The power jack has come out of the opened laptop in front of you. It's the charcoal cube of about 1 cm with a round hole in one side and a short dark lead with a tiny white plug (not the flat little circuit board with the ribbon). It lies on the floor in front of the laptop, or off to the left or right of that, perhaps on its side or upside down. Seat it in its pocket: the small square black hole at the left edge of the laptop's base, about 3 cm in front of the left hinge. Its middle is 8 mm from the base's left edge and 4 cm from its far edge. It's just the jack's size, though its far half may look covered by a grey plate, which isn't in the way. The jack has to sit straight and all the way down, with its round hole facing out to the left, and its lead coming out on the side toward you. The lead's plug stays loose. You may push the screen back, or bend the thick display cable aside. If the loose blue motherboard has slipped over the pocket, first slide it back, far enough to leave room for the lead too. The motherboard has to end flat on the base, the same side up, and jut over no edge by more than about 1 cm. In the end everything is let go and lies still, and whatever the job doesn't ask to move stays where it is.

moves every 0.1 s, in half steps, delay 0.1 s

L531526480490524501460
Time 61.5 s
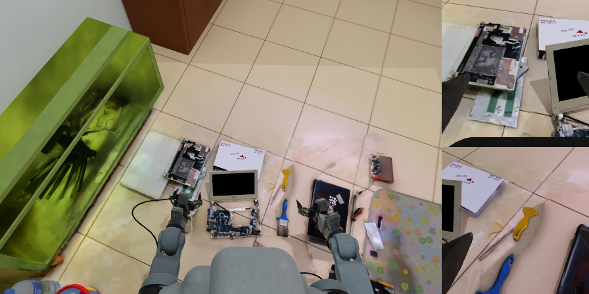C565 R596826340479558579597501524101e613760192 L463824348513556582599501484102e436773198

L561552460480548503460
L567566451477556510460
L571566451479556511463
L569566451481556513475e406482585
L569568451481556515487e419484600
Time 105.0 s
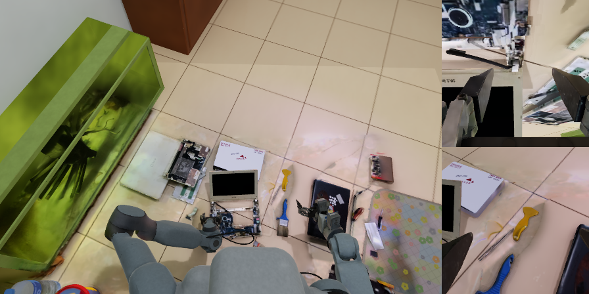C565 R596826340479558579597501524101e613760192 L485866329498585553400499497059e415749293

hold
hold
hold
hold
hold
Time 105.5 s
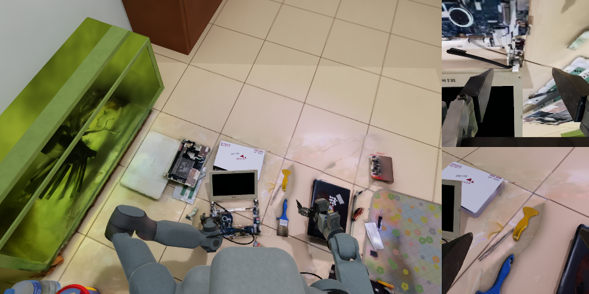C565 R596826340479558579597501524101e613760192 L485866329498585553400499497059e415749293

hold
hold
hold
hold
hold
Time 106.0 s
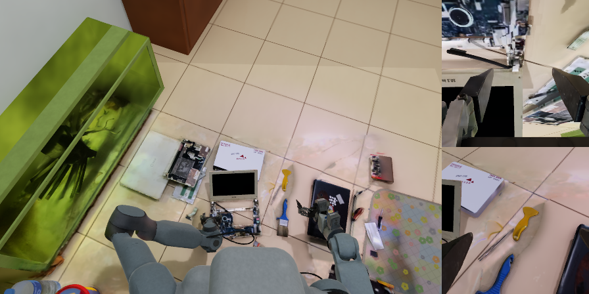C565 R596826340479558579597501524101e613760192 L485866329498585553400499497059e415749293

done
